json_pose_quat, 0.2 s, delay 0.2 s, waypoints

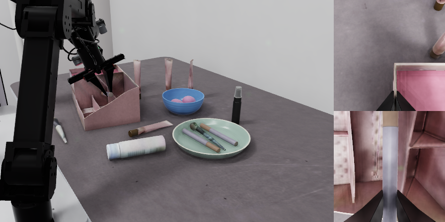R 294 17 94, 30 -16 -94, 94 -11 32, 13. L 383 223 111, 63 -13 -77, -21 -98 0, 2. Camera -55 -793 415, 52 75 -40, 82 -57 0
{"right": {"position": [0.294, 0.017, 0.094], "rotation": [0.160, 0.744, 0.647, 0.060], "gripper": 0.013}, "left": {"position": [0.383, 0.223, 0.111], "rotation": [0.036, 0.935, -0.099, 0.339], "gripper": 0.002}}

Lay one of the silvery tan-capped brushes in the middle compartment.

{"right": {"position": [0.296, 0.022, 0.061], "rotation": [0.163, 0.743, 0.646, 0.064], "gripper": 0.001}, "left": {"position": [0.384, 0.223, 0.111], "rotation": [0.036, 0.935, -0.100, 0.338], "gripper": 0.000}}
